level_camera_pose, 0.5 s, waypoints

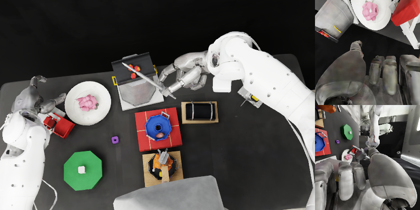R 20 774 306, -66 37 -65, 21 -74 -63, 30, tips -42 -76 198, -40 -114 198, -19 -77 100, 0 -79 94, 19 -84 81. L -348 906 354, 35 80 48, -80 0 60, 75, tips -54 58 200, -53 144 200, -17 76 101, 2 78 95, 21 81 85. Camera 1073, 0 95 32, 100 0 0
R505693326434537435521426437030t500500500i500500500m500500500r500500500l500500500 L413727338535580548420500560075t500500500i500500500m500500500r500500500l500500500

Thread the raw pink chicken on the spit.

R505693326434537435521426437015 L434746341501600500450501587077t500501500i500499500
